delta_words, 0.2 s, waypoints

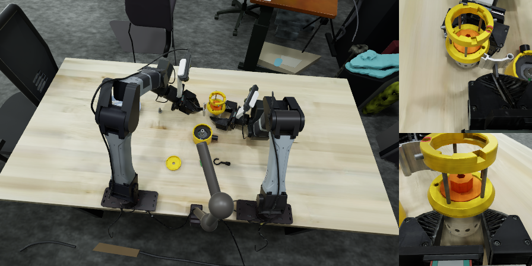R 90 821 585, -89 17 42, 42 0 91, 56. L 12 747 551, 81 58 -9, -10 -1 -100, 3. Camera 846, 2 87 50, 100 -2 0

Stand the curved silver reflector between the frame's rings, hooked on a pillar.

R right 0 tipaway 0 close 41 L right 3 up 4 away 4 tipaway 1 tipright 1 close 3
